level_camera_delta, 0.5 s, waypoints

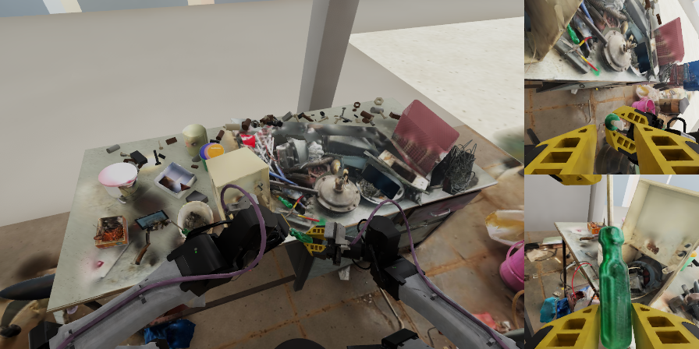R 142 622 322, -94 18 28, 24 -24 94, 23. L 44 532 309, 49 56 67, 67 -73 13, 29. Camera 856, 2 74 67, 100 -2 0

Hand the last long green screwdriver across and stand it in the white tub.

R501502501499501498487 L499507515500495502501
